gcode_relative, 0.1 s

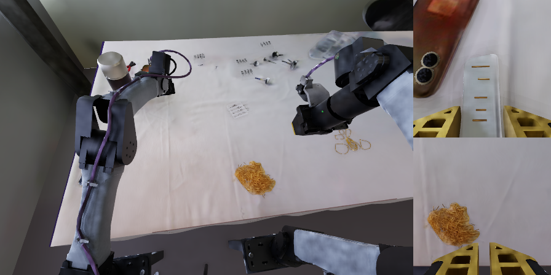R 276 -300 209, 24 0 -97, 0 -100 0, 5. L 640 96 37, 69 8 -72, 10 -99 -1, 31. Camera 57 3 584, 50 -11 -86, -12 -99 6

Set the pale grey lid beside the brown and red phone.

T1 G91 G1 X0.0 Y0.0 Z0.0 A0.0 B0.0 C0.0 S4.0
T2 G91 G1 X0.9 Y1.2 Z-1.0 A0.0 B0.0 C0.0 S25.6
